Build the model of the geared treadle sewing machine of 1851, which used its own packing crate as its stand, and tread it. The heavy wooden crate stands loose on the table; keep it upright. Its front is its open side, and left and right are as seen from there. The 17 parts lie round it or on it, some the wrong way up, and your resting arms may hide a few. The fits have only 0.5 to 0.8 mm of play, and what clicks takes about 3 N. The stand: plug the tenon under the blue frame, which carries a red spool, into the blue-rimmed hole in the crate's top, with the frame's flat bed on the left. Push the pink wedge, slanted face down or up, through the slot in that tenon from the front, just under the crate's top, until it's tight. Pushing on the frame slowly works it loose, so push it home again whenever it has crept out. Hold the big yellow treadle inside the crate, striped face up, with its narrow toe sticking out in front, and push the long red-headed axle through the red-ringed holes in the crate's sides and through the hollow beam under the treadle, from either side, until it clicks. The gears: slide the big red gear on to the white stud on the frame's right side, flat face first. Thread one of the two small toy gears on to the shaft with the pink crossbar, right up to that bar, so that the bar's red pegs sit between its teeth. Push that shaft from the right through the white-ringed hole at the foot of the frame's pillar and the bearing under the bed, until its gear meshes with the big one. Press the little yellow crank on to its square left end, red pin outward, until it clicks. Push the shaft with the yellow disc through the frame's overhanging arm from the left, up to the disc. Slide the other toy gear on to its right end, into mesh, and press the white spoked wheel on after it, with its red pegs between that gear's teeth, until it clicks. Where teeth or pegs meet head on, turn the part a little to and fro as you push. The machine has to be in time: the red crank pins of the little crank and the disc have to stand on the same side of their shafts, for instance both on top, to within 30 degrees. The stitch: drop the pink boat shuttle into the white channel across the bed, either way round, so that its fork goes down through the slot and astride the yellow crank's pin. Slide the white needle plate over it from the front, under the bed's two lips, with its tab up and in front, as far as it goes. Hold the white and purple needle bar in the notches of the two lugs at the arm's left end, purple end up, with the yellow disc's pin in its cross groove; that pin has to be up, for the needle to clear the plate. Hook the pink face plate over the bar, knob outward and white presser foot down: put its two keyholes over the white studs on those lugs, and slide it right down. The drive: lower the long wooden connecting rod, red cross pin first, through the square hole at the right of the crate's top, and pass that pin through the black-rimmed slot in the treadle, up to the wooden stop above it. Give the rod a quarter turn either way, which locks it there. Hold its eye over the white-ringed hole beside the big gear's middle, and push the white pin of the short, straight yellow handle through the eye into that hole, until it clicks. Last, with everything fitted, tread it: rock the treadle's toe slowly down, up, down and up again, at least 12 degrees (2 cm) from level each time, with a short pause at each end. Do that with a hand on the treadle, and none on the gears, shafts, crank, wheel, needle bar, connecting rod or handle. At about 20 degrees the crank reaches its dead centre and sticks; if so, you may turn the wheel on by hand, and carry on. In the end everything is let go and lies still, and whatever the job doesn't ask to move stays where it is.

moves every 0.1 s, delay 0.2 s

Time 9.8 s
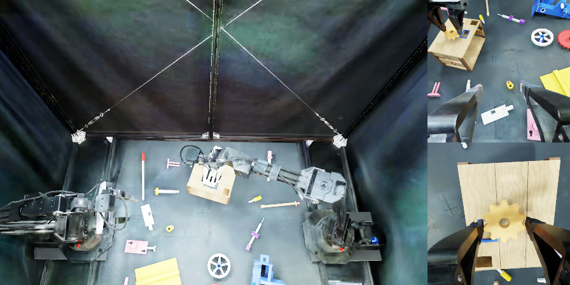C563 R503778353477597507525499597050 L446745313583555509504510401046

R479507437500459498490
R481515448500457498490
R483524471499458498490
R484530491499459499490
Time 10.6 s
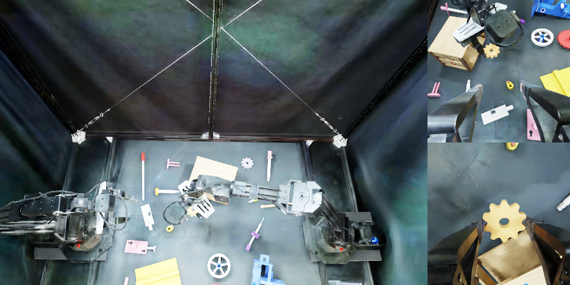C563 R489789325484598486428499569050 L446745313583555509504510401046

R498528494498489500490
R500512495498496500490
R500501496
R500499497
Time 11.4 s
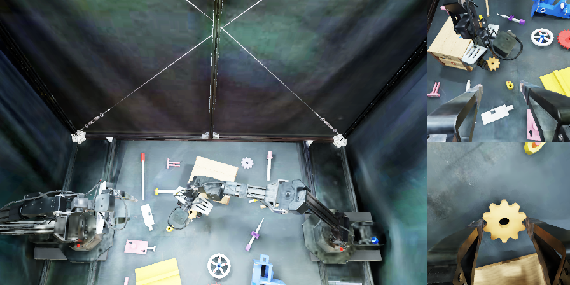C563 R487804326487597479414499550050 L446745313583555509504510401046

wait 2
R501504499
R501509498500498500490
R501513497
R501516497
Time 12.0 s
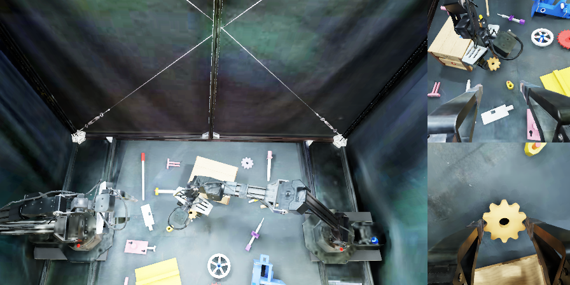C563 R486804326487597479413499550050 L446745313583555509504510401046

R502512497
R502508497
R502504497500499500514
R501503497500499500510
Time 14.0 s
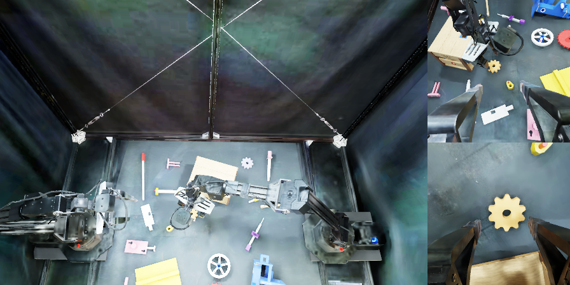C563 R488802326488597478412500547058 L446745313583555509504510401046

R498497500
hold
hold
hold
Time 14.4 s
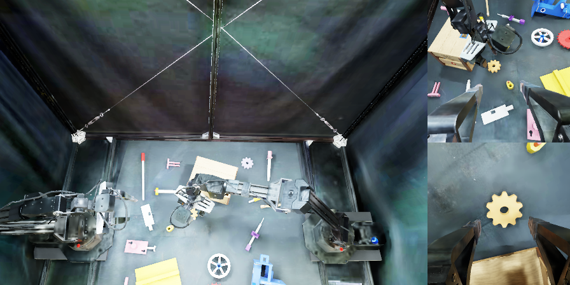C563 R488800326487597479412499548058 L446745313583555509504510401046

hold
R509487478500497497479
R519475456500494494479
R530469439501492492488
R535470432502491491500
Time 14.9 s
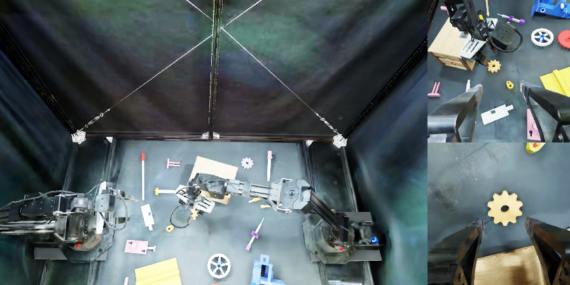C563 R489797325488597479412500548044 L446745313583555509504510401046

R542473436503492491500
R547476441504492491500
R552481445505493492500
R555484447507492492500
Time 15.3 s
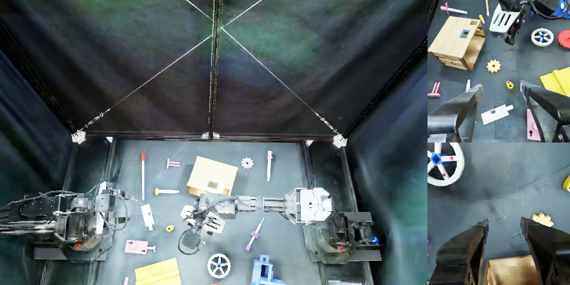C563 R501784303497598481409505540038 L446745313583555509504510401046

R557489447508492492500
R558493448509491491500
R556500446511490492500
R554506445513490492500
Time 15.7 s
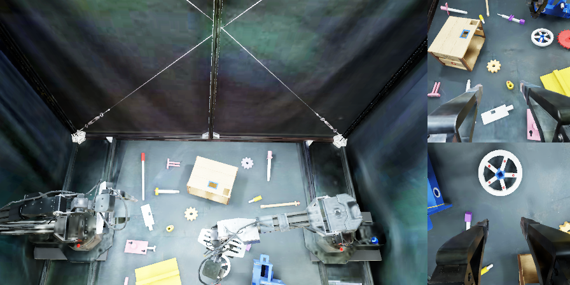C563 R518775284505599489406508534038 L446745313583555509504510401046

R544517439515489494500
R535525436516488496500
R532540442516488497500
R532553450516489498500
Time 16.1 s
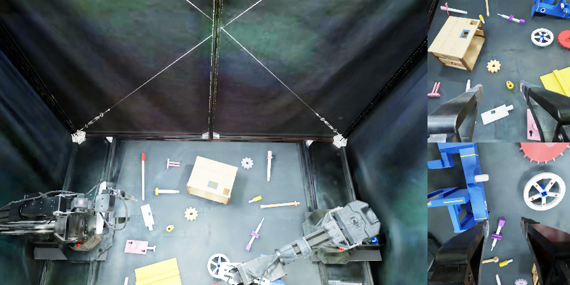C563 R535774264509599504404508525038 L446745313583555509504510401046

R522551471511493499500
R513546489507497500500
R505533503505500499500
R503524506504500498500
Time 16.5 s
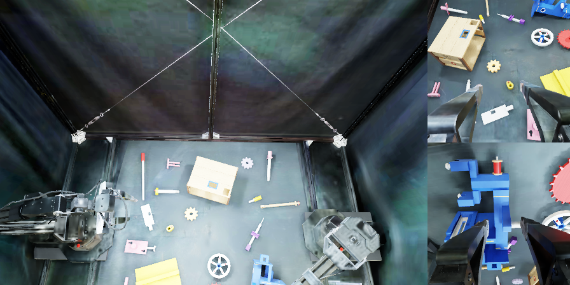C563 R544785247506598517401503516038 L446745313583555509504510401046

R504518505504499497500
R505516504504499496500
R505516505504499496500
R505516504504499496500
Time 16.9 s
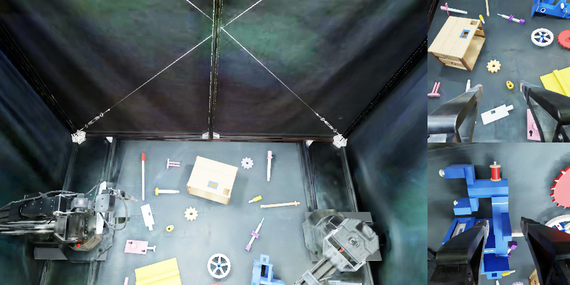C563 R543788247504598518401501516038 L446745313583555509504510401046

R504512503503499497500
R503507502
R502504502
R501502501
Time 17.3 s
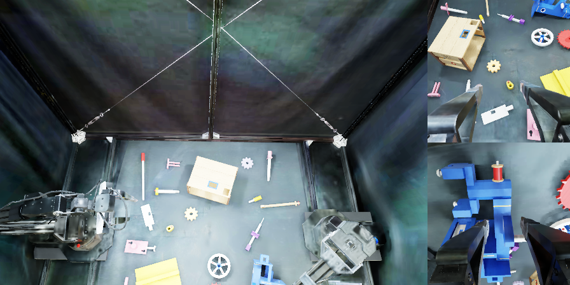C563 R544791248506598521401503516038 L446745313583555509504510401046

R500500500
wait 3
R499509503
R499516506500501501500
R499519507
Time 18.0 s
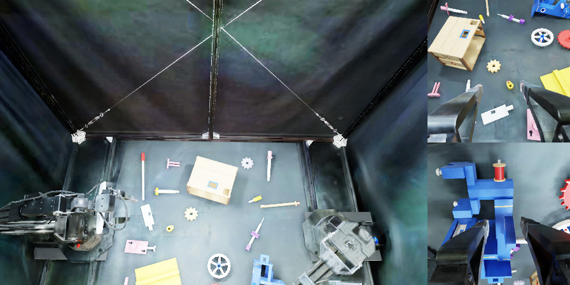C563 R544792248507597522401504516038 L446745313583555509504510401046

R499517508
R498514507500502500500
R499508505
R501507502
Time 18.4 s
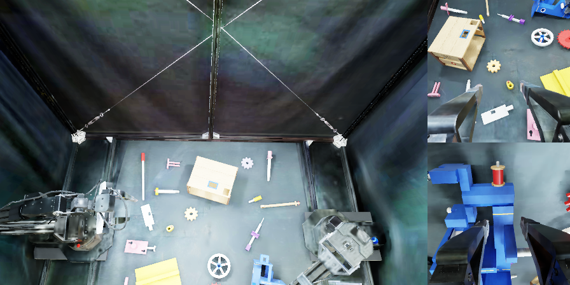C563 R544798250507597522401503516038 L446745313583555509504510401046

R502507501
R502508500500500500500
R503509500
R503509499
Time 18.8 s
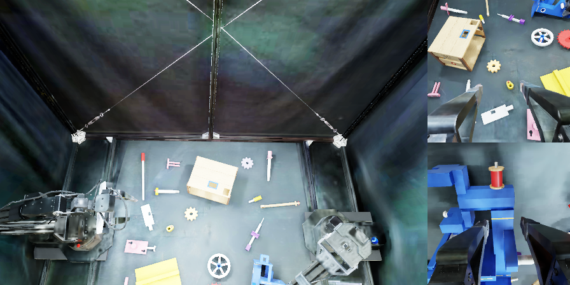C563 R544801251507597522401503517038 L446745313583555509504510401046

R503507499
R502503499
R502501499
hold
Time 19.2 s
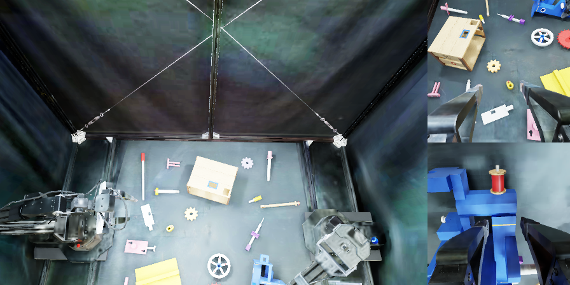C563 R545803251507597521401503517038 L446745313583555509504510401046

hold
R502501499
hold
hold
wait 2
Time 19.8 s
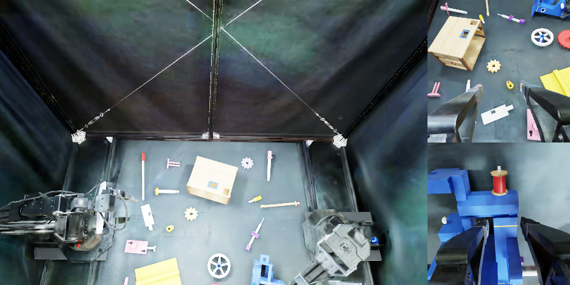C563 R545803251507597522402503517038 L446745313583555509504510401046

hold
R500500500500499500476
R500500500500500500476
R500500500500500500487
R500500501500500500489
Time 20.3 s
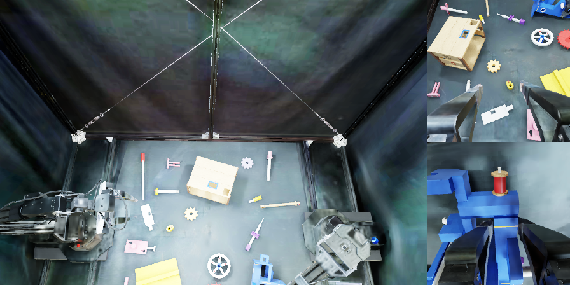C563 R545803251507597522401503517027 L446745313583555509504510401046

R500500501500500500489
R500500500500500500489
R500500501
R495481505501503502490
R492463509502507505490
R485450529508519511490
R479443545513529516490
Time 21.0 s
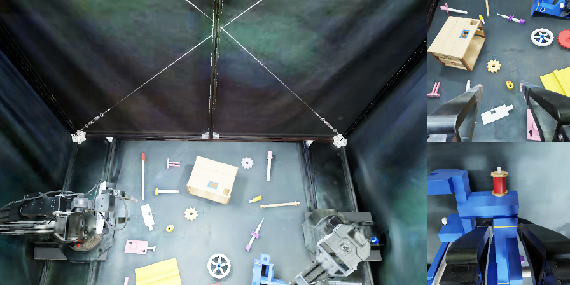C563 R546802252508597523402503519026 L446745313583555509504510401046

R481448560517535519490
R485452566519537520490
R488454564519536522490
R490454563519535523490
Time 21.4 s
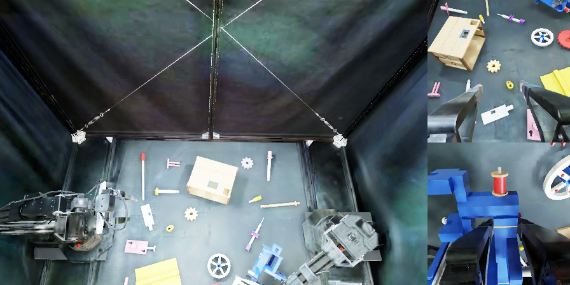C563 R541787267502592538415481550026 L446745313583555509504510401046

R487452559518535526490
R484450557517534528490
R483455555518533529490
R483457554519533530490
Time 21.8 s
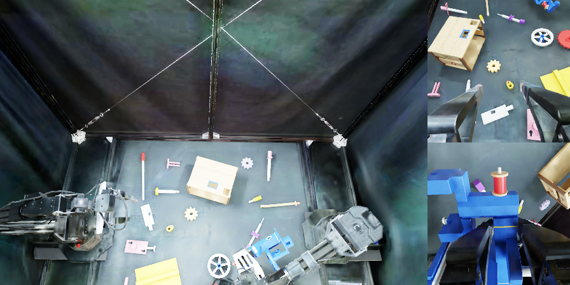C563 R538774287500581558454448572026 L446745313583555509504510401046

R483459552519532531490
R482460551519530531490
R481462551520529532490
R480464551521529532490
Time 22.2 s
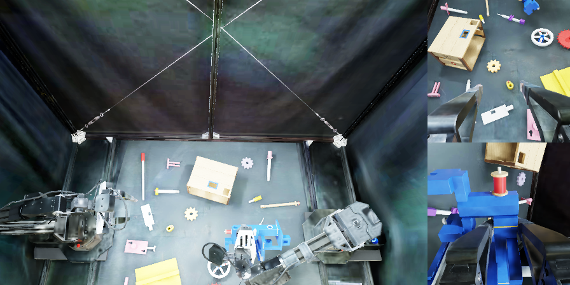C563 R533763305500567574506426567026 L446745313583555509504510401046

R479466551522528533490
R479467551523526534490
R478469551525524535490
R477470551526523535490
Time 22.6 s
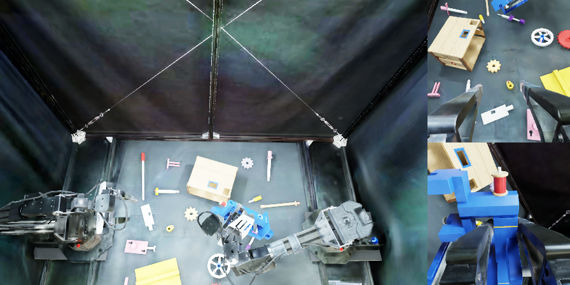C563 R527753321506549587555425538026 L446745313583555509504510401046

R479471552527522535490
R482472552528521536490
R485474551528518535490
R488475549528516534490
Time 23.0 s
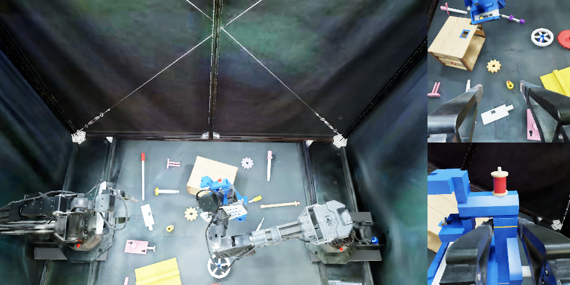C563 R520747337516528595587451500026 L446745313583555509504510401046

R492484541525511527490
R494493535522508522490
R496494520514504513490
R498491510508502507490
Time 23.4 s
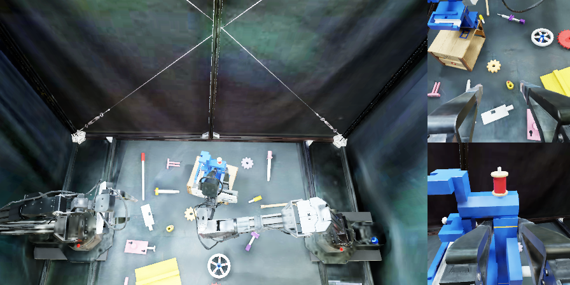C563 R516745352526508596596488475026 L446745313583555509504510401046

R499488503505501504490
R499487502504501504490
R499487502504500503490
R499487502504500503490
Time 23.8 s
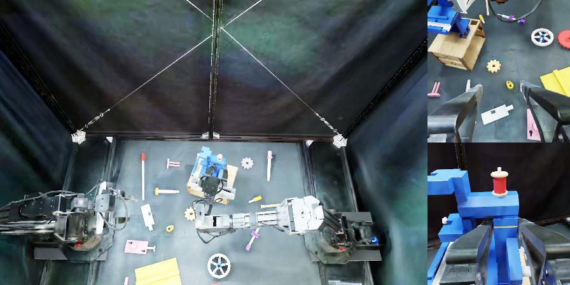C563 R515746356528503596596495472026 L446745313583555509504510401046

R499489501503500503490
R500492501
R500495500
R501497500
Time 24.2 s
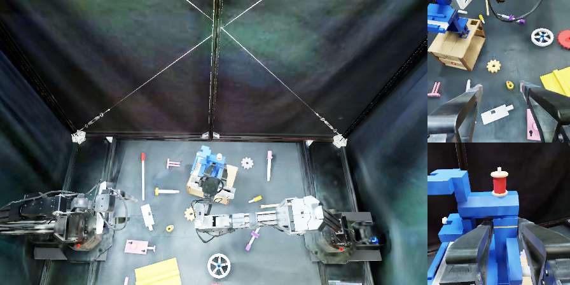C563 R514744356528501596596498472026 L446745313583555509504510401046

R501497500
R501497500
hold
R501498500
hold
hold
R501498500
R501498500
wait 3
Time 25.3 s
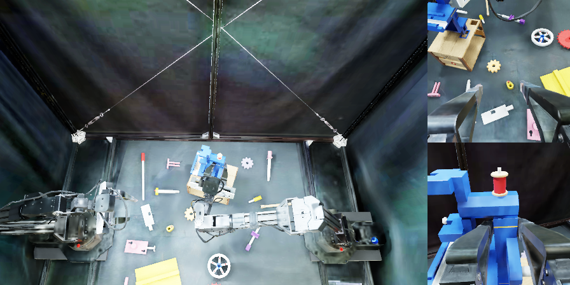C563 R515743356528501596596499472026 L446745313583555509504510401046

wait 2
R500503501
R500506501
R501507501
R502509501
R501508501
R500506501
